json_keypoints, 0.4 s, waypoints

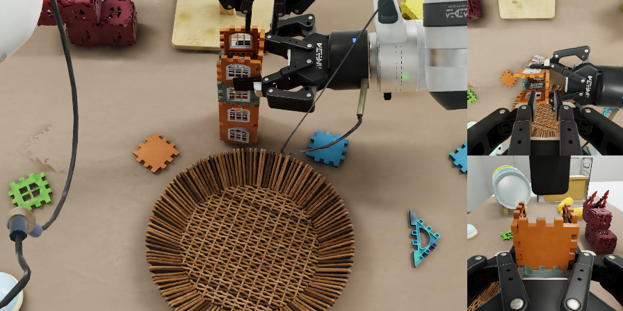R 546 13 154, 3 98 -17, 100 -4 -1, 57. L 547 -10 237, 2 4 -100, -3 -100 -4, 28. Camera -7 2 867, 50 2 -86, 4 -100 0
{"right": {"points": [541.5, -104.9, 174.6, 507.4, 14.6, 154.0, 583.9, 11.8, 153.4]}, "left": {"points": [544.7, -14.5, 356.7, 546.5, -33.4, 235.8, 547.8, 14.1, 237.8]}}

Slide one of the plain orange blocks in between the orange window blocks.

{"right": {"points": [541.1, -105.0, 174.9, 506.9, 14.5, 154.3, 583.7, 11.7, 154.1]}, "left": {"points": [557.9, 0.5, 361.6, 571.6, -19.0, 241.5, 544.1, 20.5, 241.6]}}
